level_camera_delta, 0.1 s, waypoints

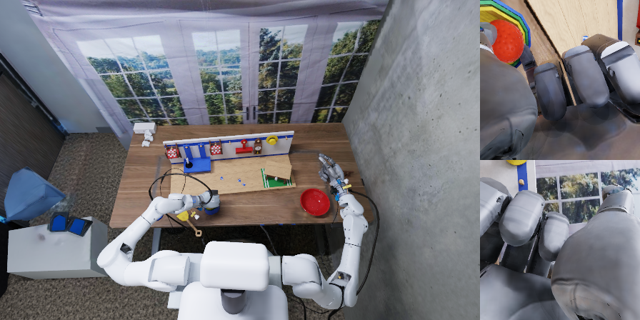R 399 1063 713, -79 -23 56, -30 -66 -69, 58, tips -63 -124 245, -60 -193 245, -21 -128 155, -1 -126 152, 16 -134 143. L -155 1312 589, -21 81 55, 91 -4 40, 26, tips -71 156 216, -71 191 216, -33 154 119, -11 157 116, 4 170 108. Camera 1381, 0 83 55, 100 0 0

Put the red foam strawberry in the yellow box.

R500500500500500500502t500500500i500501500r500500500 L498501501500500500522t495490502i496509501m500500500
